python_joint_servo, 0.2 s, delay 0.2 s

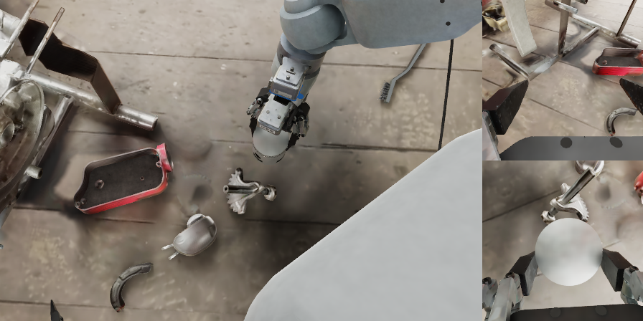R joints -13 39 -61 86 1 4 -53, 314 -172 114, -20 37 -91, 87 49 1, 66. L joints 119 -59 -48 -115 -25 6 15, 305 333 235, 79 -21 -57, -27 -96 -1, 101. Camera 108 52 1194, 19 -14 -97, -60 -80 0
right.servo_j([-0.234, 0.672, -1.071, 1.504, 0.011, 0.068, -0.933])
right.gripper.move(0.066)
left.servo_j([2.074, -1.031, -0.838, -1.999, -0.444, 0.109, 0.254])
left.gripper.move(0.101)

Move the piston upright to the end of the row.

right.servo_j([-0.341, 0.501, -1.073, 1.568, 0.057, 0.042, -0.767])
right.gripper.move(0.026)
